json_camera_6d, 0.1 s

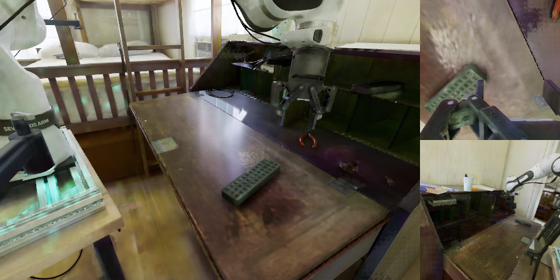R 210 -35 499, -10 96 25, 99 10 1, 70. Camera 288, 0 -88 -47
{"arm": {"position": [0.210, -0.035, 0.499], "rotation": [0.020, -0.245, 0.969, 0.995, 0.100, 0.005], "gripper": 0.070}}

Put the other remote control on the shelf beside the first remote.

{"arm": {"position": [0.192, -0.006, 0.501], "rotation": [0.311, -0.076, 0.947, 0.917, 0.286, -0.278], "gripper": 0.071}}
